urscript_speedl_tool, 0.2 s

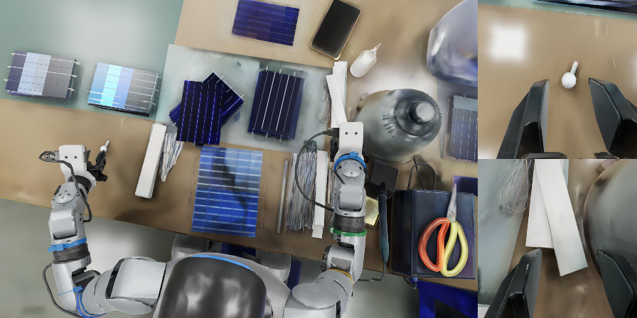R 268 836 180, 19 70 69, 98 -21 -5, 44. L -348 814 137, 0 66 75, 100 0 0, 32. Camera 864, 0 99 15, 100 0 0

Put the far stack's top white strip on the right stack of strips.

speedl(in_tool([-0.013, 0.002, 0.015, 0.03, -0.03, -0.03]), a=5) # right
rq_move(114) # right
speedl(in_tool([0.000, 0.000, 0.000, 0.00, 0.00, 0.00]), a=5) # left
rq_move(153) # left
